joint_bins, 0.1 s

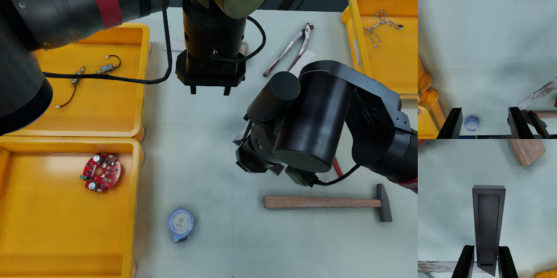R joints -49 -37 47 -114 -39 93 107, 276 -78 88, 7 9 -99, -78 62 0, 23. L joints -93 29 -68 -66 80 87 31, 385 18 151, -14 0 -99, -1 -100 0, 53. Camera 142 34 612, 29 -3 -96, 0 -100 3

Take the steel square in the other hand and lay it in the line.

122 127 133 129 123 126 118 0 128 128 128 128 128 128 128 254
